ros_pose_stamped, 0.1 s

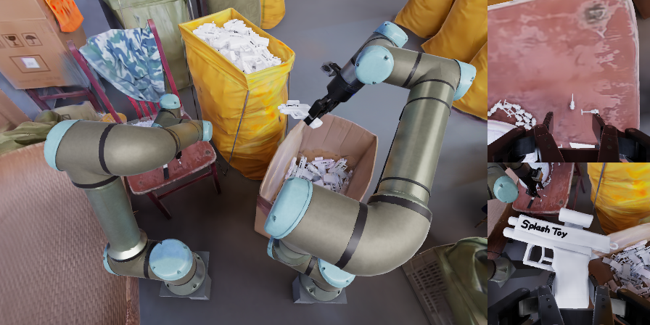R 411 -187 806, -4 44 -90, 65 -68 -36, 47. L 526 372 448, -6 13 -99, -91 -41 0, 55. Camera -189 7 1419, 57 3 -82, 4 -100 -2
right_pose: {position: {x: 0.4115, y: -0.1874, z: 0.8055}, orientation: {x: -0.913, y: -0.339, z: -0.060, w: 0.217}}
right_gripper: {position: 0.0470}
left_pose: {position: {x: 0.5265, y: 0.3724, z: 0.4477}, orientation: {x: -0.838, y: 0.541, z: 0.060, w: 0.039}}
left_gripper: {position: 0.0554}

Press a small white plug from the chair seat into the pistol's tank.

right_pose: {position: {x: 0.4115, y: -0.1874, z: 0.8056}, orientation: {x: -0.913, y: -0.339, z: -0.060, w: 0.217}}
right_gripper: {position: 0.0075}
left_pose: {position: {x: 0.5264, y: 0.3732, z: 0.4409}, orientation: {x: -0.837, y: 0.542, z: 0.060, w: 0.039}}
left_gripper: {position: 0.0150}
